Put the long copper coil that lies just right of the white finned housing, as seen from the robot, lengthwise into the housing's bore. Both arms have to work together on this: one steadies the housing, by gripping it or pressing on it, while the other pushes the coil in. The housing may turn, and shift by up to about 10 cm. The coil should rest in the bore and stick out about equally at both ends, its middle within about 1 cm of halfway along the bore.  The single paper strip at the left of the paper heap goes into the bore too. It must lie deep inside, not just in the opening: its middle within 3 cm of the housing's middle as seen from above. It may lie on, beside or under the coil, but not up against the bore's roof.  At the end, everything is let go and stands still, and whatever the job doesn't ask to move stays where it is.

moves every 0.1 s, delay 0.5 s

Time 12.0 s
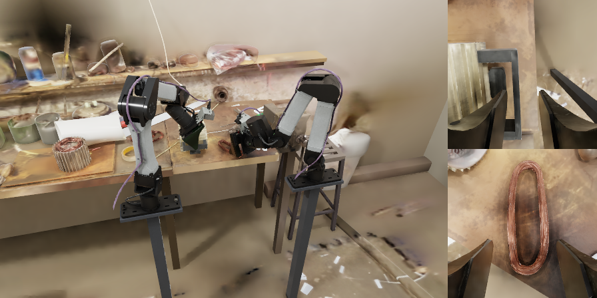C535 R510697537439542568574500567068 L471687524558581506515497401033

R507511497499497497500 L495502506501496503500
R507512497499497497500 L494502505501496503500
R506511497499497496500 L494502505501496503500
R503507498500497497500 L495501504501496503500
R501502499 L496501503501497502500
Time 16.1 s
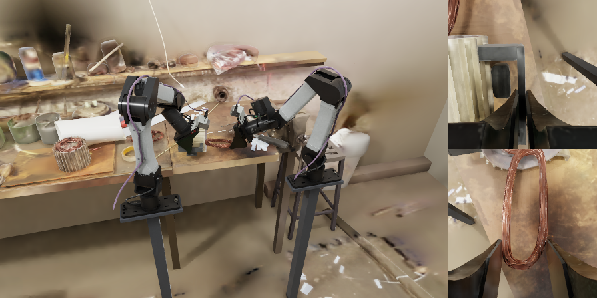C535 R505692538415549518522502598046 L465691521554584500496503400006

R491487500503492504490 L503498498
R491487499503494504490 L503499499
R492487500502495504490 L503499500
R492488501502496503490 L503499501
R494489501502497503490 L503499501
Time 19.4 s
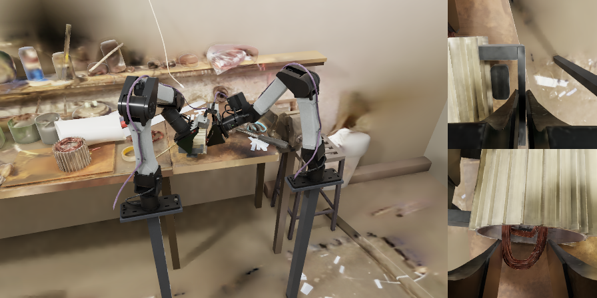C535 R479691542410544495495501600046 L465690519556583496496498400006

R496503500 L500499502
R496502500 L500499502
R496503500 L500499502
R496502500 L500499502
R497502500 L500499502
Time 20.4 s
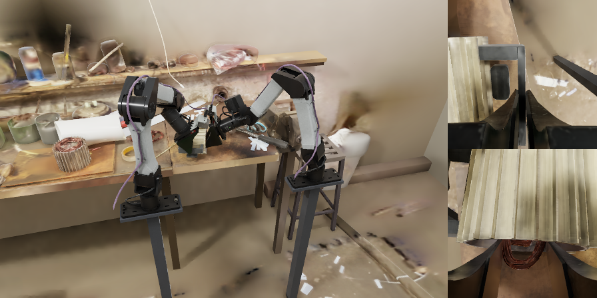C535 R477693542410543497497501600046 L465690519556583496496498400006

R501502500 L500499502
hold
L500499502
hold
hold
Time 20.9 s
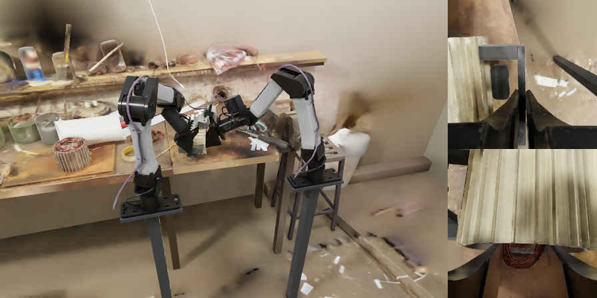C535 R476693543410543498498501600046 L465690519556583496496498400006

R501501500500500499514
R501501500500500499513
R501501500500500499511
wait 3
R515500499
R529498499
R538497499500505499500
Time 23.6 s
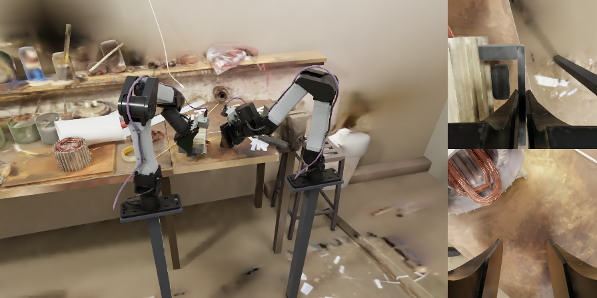C535 R499691542435548559567498575045 L465690519556583497496498400006

R535493508505534504500
R534492508506534504500
R533493508506533503500
R535497507506533501500
R538501505507533499500
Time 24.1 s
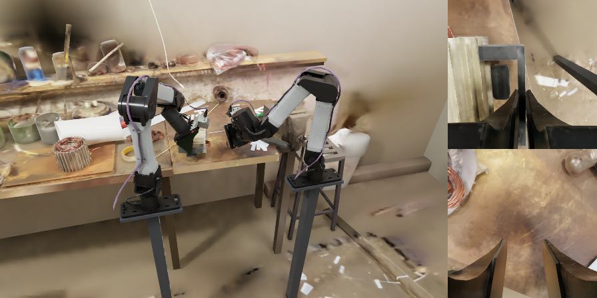C535 R507692541458546578587497548036 L465690519556583497496498400006

R539501504507531498500
R538500503508528497500
R538498503508524496500
R532496503507517496500
R531494502507514495500
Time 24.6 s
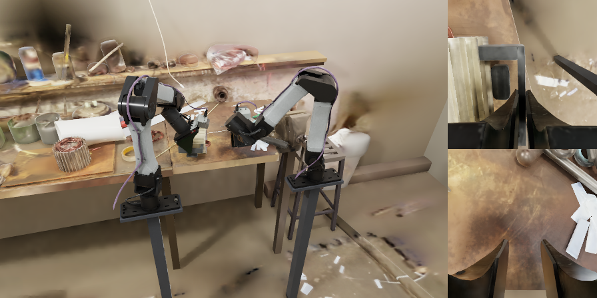C535 R514691542486542590599501515034 L465690519556583497496498400006

R529493502507513495500
R526493502507513494500
R527493501507513493500
R526492501506511493500
R524490502506507493500
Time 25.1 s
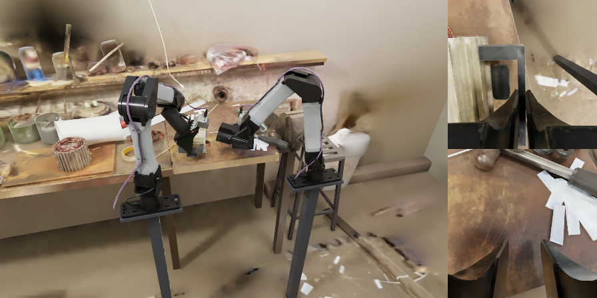C535 R520693542509539592599503489034 L465690519556583497496498400006

R521489502505503493500
R517489502505501492500
R515490503505500492500
R514490503504500492500
R513490503504500492500
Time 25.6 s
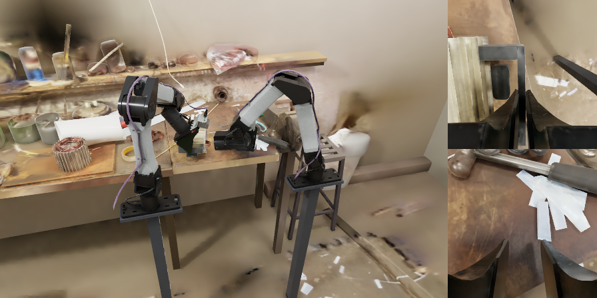C535 R523694542522538590597504475034 L465690519556583497496498400006

R512491502503500492500
R510493502502500494500
R507496501501500496500
R504498500
R503499500
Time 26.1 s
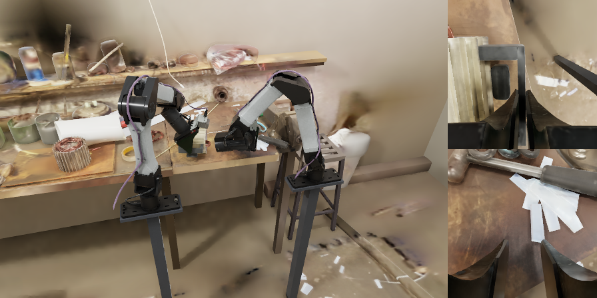C535 R525693542523535590596504474034 L465690519556583497496498400006

hold
hold
hold
R502509502500499500500
R504517503500498500500
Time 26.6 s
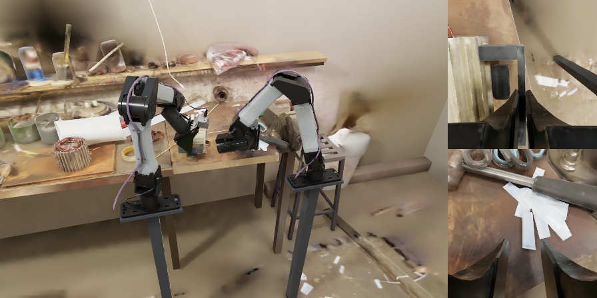C535 R527691542525532591597499474034 L465690519556583497496498400006

R504521504500497500500
R501520505500497502500
R496513505500497503500
R494511505501498503500
R493509504501498503500
R495510503501499503500
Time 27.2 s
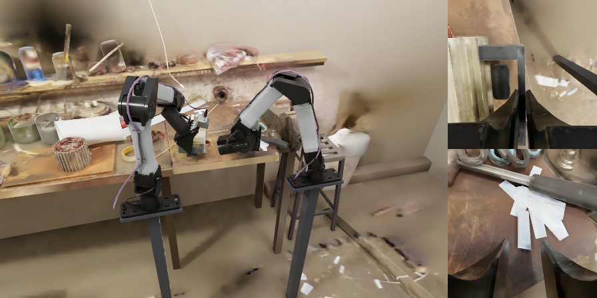C535 R529694542525532592597497475034 L465690519556583497496498400006

R498512503
R498513503
R499515503
R500512502
R500509502
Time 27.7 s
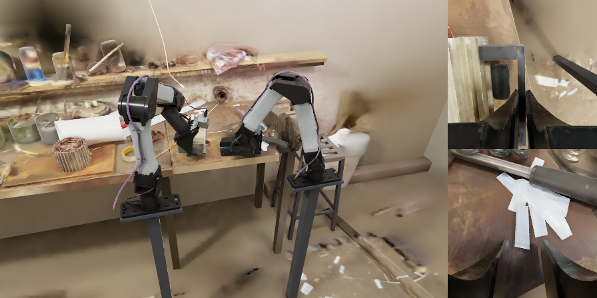C535 R529698543522532592597499478034 L465690519556583497496499400006

R500507502
R500507502
R501507502
R501506502
R501505501
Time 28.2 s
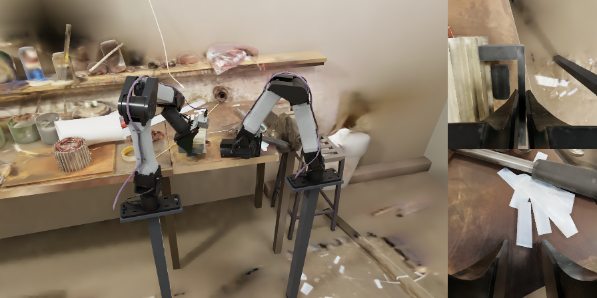C535 R529701543521532592597500478034 L465690519556583497496499400006

R499503501
hold
hold
hold
hold
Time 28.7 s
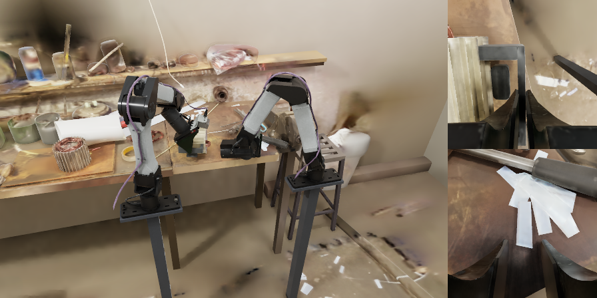C535 R529702543521532592597499478034 L465690519556583497496499400006

R501503500
R501504501
R501504500
R501504500
R501504499498500499466
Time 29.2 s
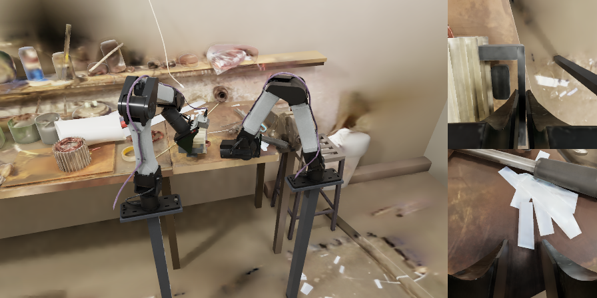C535 R529702544521531593598500478034 L465690519556583497496499400006

R501504499498500500466
R501505498498500500484
R501504498498500500485
R501504498498501500485
R501504498
R496496498496493500490
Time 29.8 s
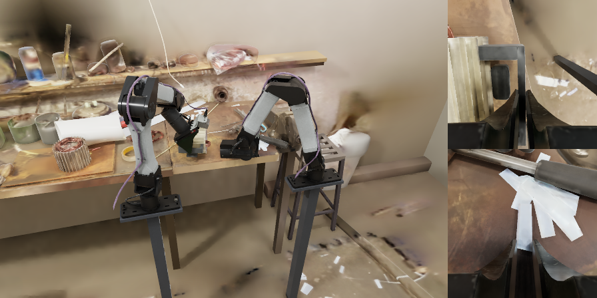C535 R529702544521530593598500478016 L465690519556583497496499400006

R491488498495486500490
R485484498494480501490
R474481500494475502490
R463477503496473504490
R459475503497471506490
R456472503498470507490
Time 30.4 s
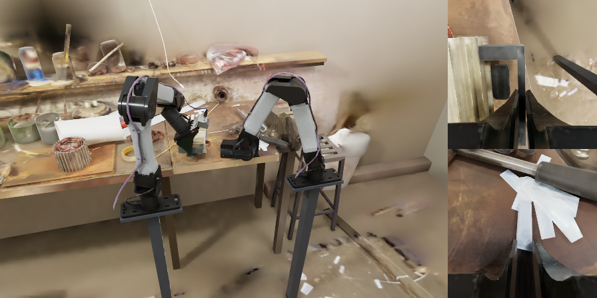C535 R530702544518530594598498482016 L465690519556583497496499400006

R457469503500469508490
R457467503501469509490
R458465502502469509490
R458464501502469510490
R459463500503469510490
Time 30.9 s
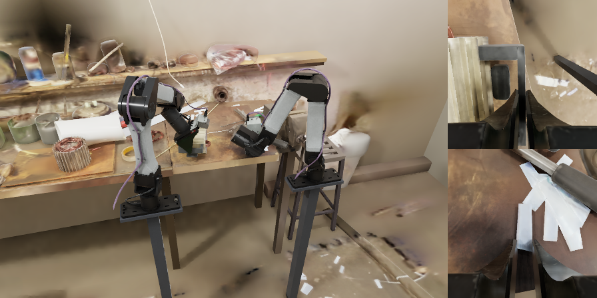C535 R528701543496540592599491508016 L465690519556583497496499400006

R461463499503469511490
R462463498504468511490
R463462496504468512490
R463461496505467512490
R463460495506467513490
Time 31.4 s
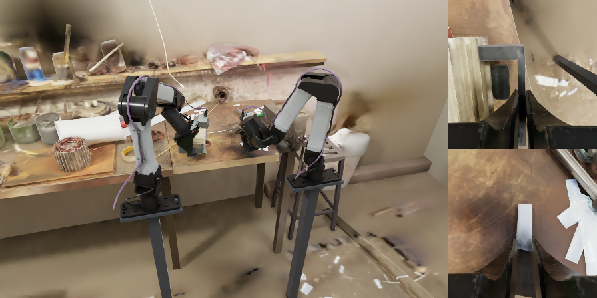C535 R520698544467546582591492541016 L465690519556583497496499400006

R463459494506467513490
R462457494507466514490
R461453495507466516490
R460451497508466517490
R460452497508466517490
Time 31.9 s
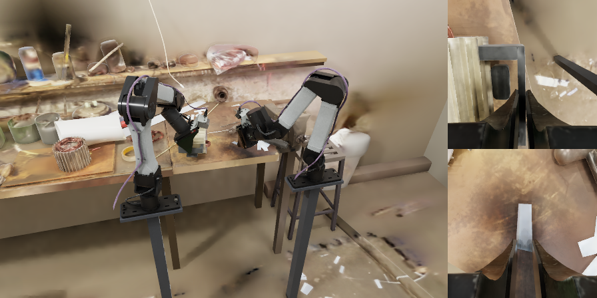C535 R514696545440550563571496570016 L465690519556583497496499400006

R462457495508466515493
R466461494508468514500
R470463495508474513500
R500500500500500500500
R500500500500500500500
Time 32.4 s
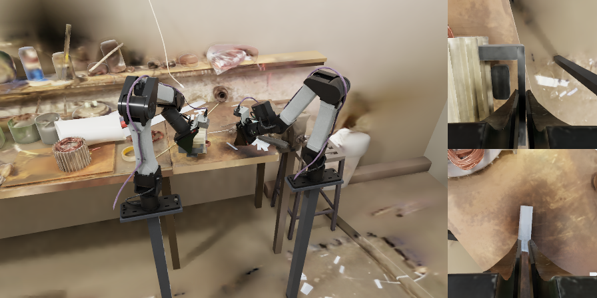C535 R508693544420548538544503590000 L465690519556583497496499400006

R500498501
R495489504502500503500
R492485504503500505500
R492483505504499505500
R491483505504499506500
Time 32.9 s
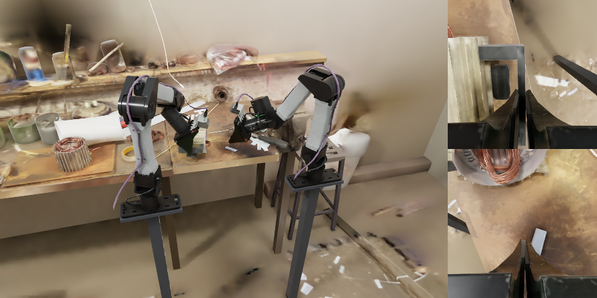C535 R504692543413545521526505596000 L465690519556583497496499400006

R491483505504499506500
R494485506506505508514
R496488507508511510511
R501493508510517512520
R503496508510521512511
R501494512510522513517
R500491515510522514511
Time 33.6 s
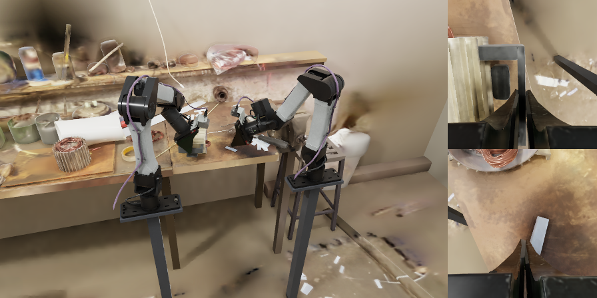C535 R505695542415548521527506596001 L465690519556583497496499400006

R498489516509517513507
R498488515507512512500
R497486513506508510500
R497488509505506509500
R498493506504504507500
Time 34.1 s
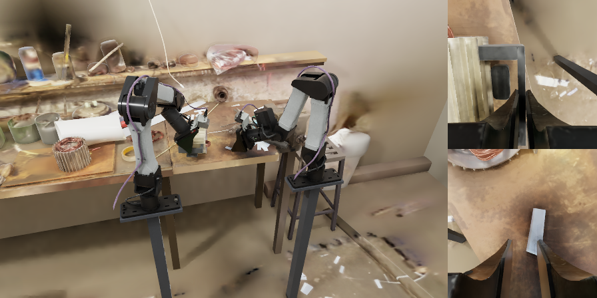C535 R508699541417540539543501590032 L465690519556583497496499400006

R499497504503503505500
R498498503502503505500
R498494503502503505500
R499493503502503505500
R499491502502503504500
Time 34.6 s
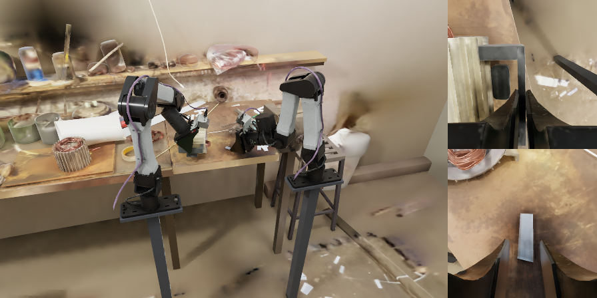C535 R507700544419533548550499586033 L465690519556583497496499400006

R500493502502503503500
R500494501501502503500
R500494501501502503500
R499494501501502503500
R499496501
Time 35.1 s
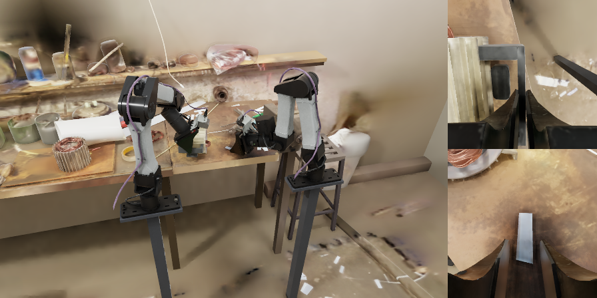C535 R507701544418532548551499586033 L465690519556583497496499400006

R499497500
hold
hold
hold
hold
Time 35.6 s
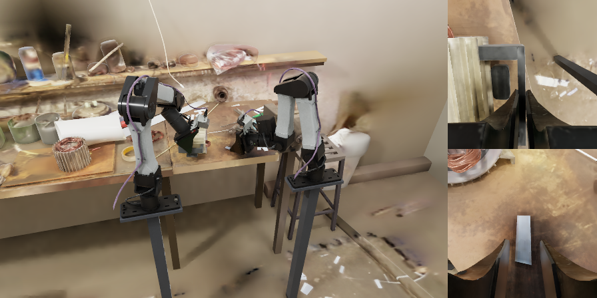C535 R507700545419530550552500585033 L465690519556583497496499400006

R503504498499499498500
R505506496498499496500
R507507495497499495500
R507507495497499495500
R505506496498499496500
R503505497
R503507497
